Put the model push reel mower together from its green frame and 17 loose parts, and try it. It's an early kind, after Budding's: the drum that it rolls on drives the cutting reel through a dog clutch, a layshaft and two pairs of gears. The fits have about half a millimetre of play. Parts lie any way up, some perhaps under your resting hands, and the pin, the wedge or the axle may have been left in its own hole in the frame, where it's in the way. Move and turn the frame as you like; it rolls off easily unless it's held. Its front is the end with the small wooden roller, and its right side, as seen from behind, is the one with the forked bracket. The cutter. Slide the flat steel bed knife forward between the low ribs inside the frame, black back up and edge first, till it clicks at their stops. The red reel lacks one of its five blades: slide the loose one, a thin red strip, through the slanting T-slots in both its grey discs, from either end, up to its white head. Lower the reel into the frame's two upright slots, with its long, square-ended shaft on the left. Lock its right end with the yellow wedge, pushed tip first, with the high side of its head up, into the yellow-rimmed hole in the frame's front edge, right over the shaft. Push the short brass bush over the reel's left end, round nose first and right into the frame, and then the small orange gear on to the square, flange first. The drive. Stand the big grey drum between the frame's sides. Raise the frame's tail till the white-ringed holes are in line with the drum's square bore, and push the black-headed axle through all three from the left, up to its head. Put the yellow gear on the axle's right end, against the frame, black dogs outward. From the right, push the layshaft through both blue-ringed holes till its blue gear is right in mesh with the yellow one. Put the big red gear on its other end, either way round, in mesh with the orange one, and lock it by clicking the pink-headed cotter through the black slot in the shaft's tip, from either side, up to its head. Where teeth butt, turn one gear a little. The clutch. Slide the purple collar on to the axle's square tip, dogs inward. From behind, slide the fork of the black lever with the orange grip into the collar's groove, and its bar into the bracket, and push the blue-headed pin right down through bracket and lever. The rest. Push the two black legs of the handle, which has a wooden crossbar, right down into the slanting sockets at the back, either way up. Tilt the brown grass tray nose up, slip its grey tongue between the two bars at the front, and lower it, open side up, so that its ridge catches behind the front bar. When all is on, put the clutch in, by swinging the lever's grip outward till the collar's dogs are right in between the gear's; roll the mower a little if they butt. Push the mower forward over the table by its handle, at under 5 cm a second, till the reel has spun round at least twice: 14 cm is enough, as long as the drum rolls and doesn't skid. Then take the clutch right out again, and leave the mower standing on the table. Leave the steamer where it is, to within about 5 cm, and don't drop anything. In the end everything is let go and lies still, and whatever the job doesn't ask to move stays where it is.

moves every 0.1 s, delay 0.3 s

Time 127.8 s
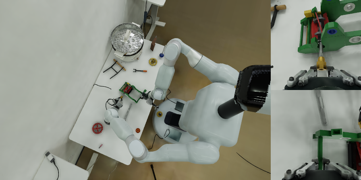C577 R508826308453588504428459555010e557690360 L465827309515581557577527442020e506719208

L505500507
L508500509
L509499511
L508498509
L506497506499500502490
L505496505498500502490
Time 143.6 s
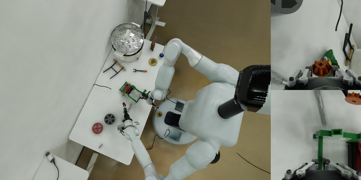C577 R508826308453588504428459555010e557690360 L472817295479557580480418553038e531737166

L484503512502495492490e502519518
L488506507501495493490e508521515
L491510508503493491490
L494511509503494492490
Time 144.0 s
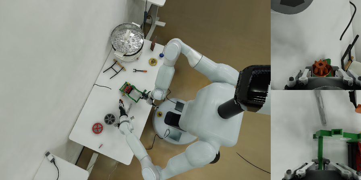C577 R508826308453588504428459555010e557690360 L465820302481557580462421548038e530744175

L495508506501496494490
L497504506501498497490e510518512
L499500508501499499490e514520511
L501499509502498498490
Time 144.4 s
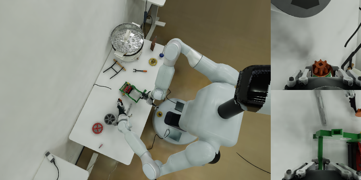C577 R508826308453588504428459555010e557690360 L464825305482558579451425544038e532750180

L501499508
L501500507501499499490
L501501507501499498490e510514510
L499500505e510513508
